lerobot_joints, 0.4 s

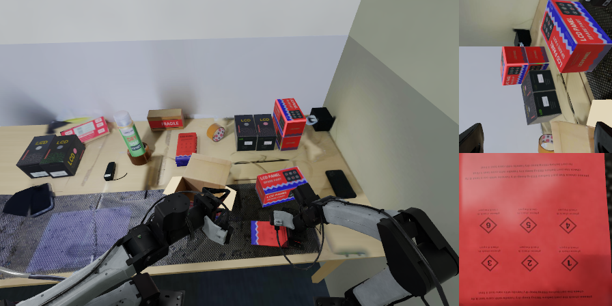R joints 24 92 44 -30 -24 -62, 233 -132 14, 1 44 -90, 100 -3 0, 98. L joints -45 46 37 -10 1 85, 221 83 248, 66 -68 -32, -29 16 -94, 74. Camera -106 49 810, 68 3 -73, 4 -100 -1
{"right_j1.pos": 24.0, "right_j2.pos": 91.9, "right_j3.pos": 44.2, "right_j4.pos": -30.4, "right_j5.pos": -23.6, "right_j6.pos": -61.9, "right_grip.pos": 99, "left_j1.pos": -45.4, "left_j2.pos": 46.0, "left_j3.pos": 36.9, "left_j4.pos": -9.6, "left_j5.pos": 0.8, "left_j6.pos": 84.7, "left_grip.pos": 76}

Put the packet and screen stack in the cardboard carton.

{"right_j1.pos": 23.6, "right_j2.pos": 94.0, "right_j3.pos": 43.6, "right_j4.pos": -30.0, "right_j5.pos": -22.7, "right_j6.pos": -62.5, "right_grip.pos": 76, "left_j1.pos": -45.4, "left_j2.pos": 46.0, "left_j3.pos": 36.9, "left_j4.pos": -9.6, "left_j5.pos": 0.8, "left_j6.pos": 84.7, "left_grip.pos": 76}
